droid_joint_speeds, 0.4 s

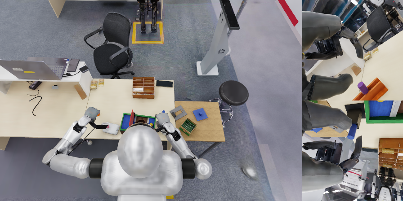R joints -12 -7 33 -109 69 35 18, 390 -81 181, 24 13 -96, 92 27 27, 26, tips 45 125 104, 41 158 117, 15 109 55, -1 115 59, -24 114 57. L joints -21 57 -34 -97 -55 -15 -2, 429 384 166, 36 26 -90, -86 47 -21, 38, tips 43 -118 96, 45 -153 129, 17 -105 64, 1 -110 63, -23 -110 63. Camera -118 -38 1402, 48 0 -88, 1 -100 0

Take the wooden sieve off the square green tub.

[0.03, -0.16, -0.03, -0.09, -0.01, -0.14, -0.12, 0.78, -0.002, 0.004, -0.004, -0.001, -0.006, -0.001, 0.000, 0.000, 0.000, 0.000, 0.000, 0.000, 0.000, 0.000, 0.000, 0.00, 0.00, 0.00, 0.00, 0.00, 0.00, 0.00, 0.56, 0.000, 0.000, 0.000, 0.000, 0.000, 0.000, 0.000, 0.000, 0.000, 0.000, 0.000, 0.000, 0.000, 0.000, 0.000]
